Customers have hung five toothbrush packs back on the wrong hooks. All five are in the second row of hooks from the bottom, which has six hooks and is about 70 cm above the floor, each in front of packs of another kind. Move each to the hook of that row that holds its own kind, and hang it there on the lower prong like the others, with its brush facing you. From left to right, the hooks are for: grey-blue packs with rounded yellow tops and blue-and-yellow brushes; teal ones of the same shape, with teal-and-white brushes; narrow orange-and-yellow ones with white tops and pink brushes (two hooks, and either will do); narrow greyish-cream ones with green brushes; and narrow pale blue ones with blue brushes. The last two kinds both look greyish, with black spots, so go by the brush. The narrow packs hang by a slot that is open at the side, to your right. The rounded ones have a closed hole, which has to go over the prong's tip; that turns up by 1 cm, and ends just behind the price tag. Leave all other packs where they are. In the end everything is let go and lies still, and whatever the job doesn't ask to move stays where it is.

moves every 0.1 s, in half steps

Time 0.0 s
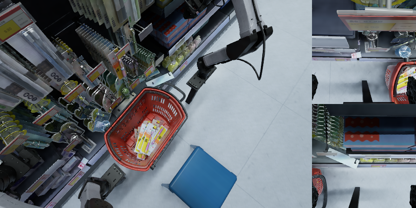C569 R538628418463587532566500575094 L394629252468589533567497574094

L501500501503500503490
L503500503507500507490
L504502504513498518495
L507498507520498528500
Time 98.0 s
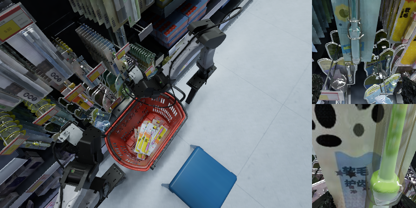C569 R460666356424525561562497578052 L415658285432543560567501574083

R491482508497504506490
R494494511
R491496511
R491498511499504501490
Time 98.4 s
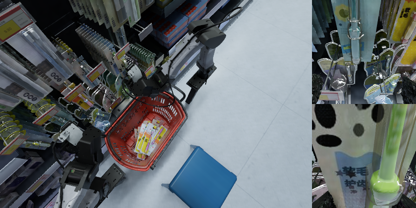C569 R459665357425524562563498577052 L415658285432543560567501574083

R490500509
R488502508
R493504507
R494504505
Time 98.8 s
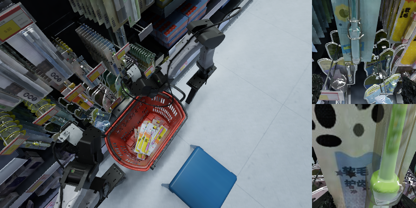C569 R459665358426524563564498577052 L415658285432543560567501574083

R494504505
R494504505
R494504505
R493504504
R493504504
R496506504
R496506504
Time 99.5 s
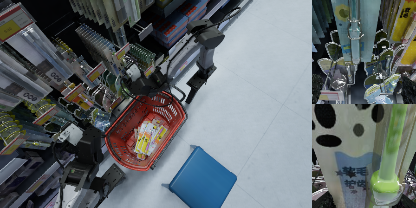C569 R458665359426523563565499576052 L415658285432543560567501574083

R497506500
R497506497
R499504496
R499504496
R499504496
R499504496
R499504496
R499504496
R497504497
R497504497
R500514497
R503526500497496497490
R497532500497492497490
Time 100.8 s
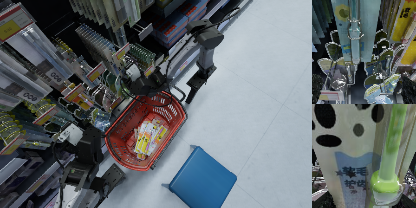C569 R458665359426523563565499576052 L415658285432543560567501574083

R492538500496490496490
R487538506499490496490
R481534509500492497490
R481530512503492497490
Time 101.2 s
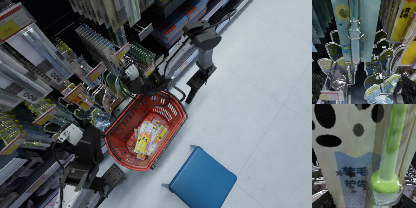C569 R455668360425523562564501577052 L415658285432543560567501574083

R483524510503492497490
R488522505502492496490
R490518504502492496490
R490518504500492497490
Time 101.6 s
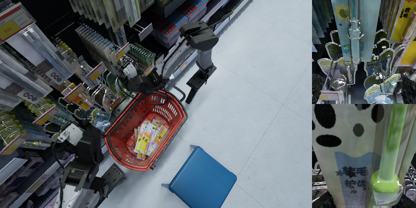C569 R453668362425522562564501577052 L415658285432543560567501574083

R491518502502492496490
R497518500500494494490
R500518497500494494490
R502518496500494494490
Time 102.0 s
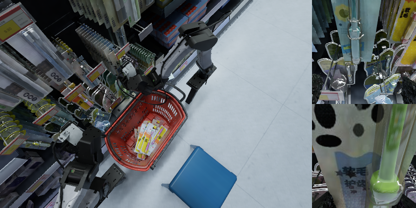C569 R452668363425521562564501577052 L415658285432543560567501574083

R502518496500494494490
R501510499500496497490
R504504502501500499490
R503504503
R504504502
R503504503
R503504503
R504506502
R504504502
R503504503
R504504502
R504504502
R503504503
R504504502
R504504502
R504504502
R501512499500496497533
R502518496500494494533
R502518496500494494528
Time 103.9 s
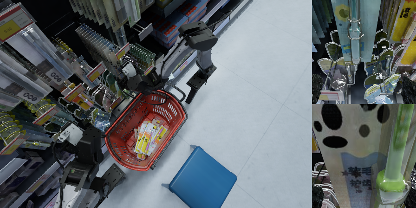C569 R452668363425521562564501577083 L415658285432543560567501574083

R502518496500494494500
R519508494499498496500
R536498495500502497500
R556502487503504494500
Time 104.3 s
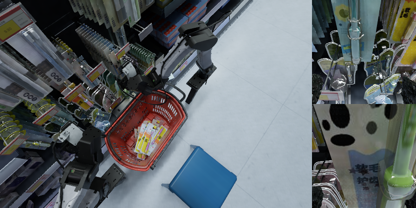C569 R452669363425522563564500577084 L415658285432543560567501574083

R573502479505506493500
R577486457504506499500
R572472445503506503500
R556474463503506503500
